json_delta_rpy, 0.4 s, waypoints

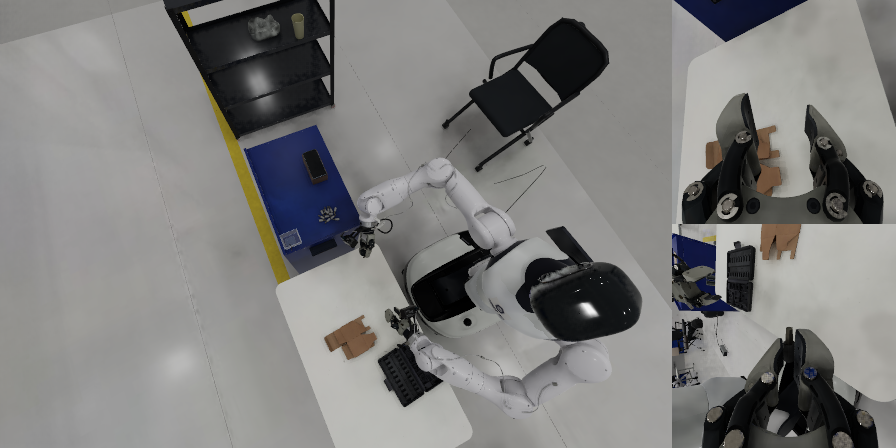R 383 -416 207, 40 71 -58, 16 -67 -72, 10. L 411 -147 194, 8 -86 -51, -90 16 -41, 45. Camera 641 -246 1531, -15 -27 -95, -88 48 0

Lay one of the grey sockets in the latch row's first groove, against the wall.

{"right": {"position": {"x": -9.8, "y": 65.1, "z": -10.7}, "rotation": {"roll": 10.3, "pitch": -5.2, "yaw": 1.0}, "grip": 0.00}, "left": {"position": {"x": -22.3, "y": -60.6, "z": 13.3}, "rotation": {"roll": -6.9, "pitch": -0.2, "yaw": -6.2}}}
